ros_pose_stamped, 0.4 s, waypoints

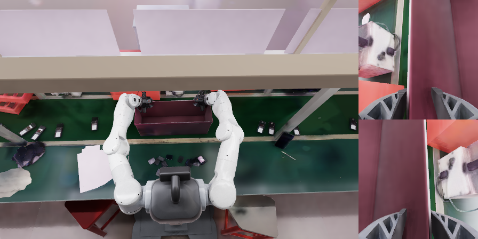R 682 -161 211, 44 49 -75, 86 0 50, 24. L 679 158 209, 43 -49 -76, -87 0 -50, 25. Camera -135 2 1347, 51 -3 -86, -3 -100 1
right_pose: {position: {x: 0.6824, y: -0.1613, z: 0.2110}, orientation: {x: 0.614, y: 0.706, z: 0.354, w: 0.004}}
right_gripper: {position: 0.0240}
left_pose: {position: {x: 0.6792, y: 0.1583, z: 0.2088}, orientation: {x: -0.614, y: 0.708, z: -0.350, w: 0.002}}
left_gripper: {position: 0.0246}

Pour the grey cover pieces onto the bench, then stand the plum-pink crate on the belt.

right_pose: {position: {x: 0.6886, y: -0.1614, z: 0.2050}, orientation: {x: 0.616, y: 0.704, z: 0.353, w: 0.021}}
right_gripper: {position: 0.0210}
left_pose: {position: {x: 0.6870, y: 0.1581, z: 0.2033}, orientation: {x: -0.613, y: 0.706, z: -0.353, w: 0.019}}
left_gripper: {position: 0.0228}
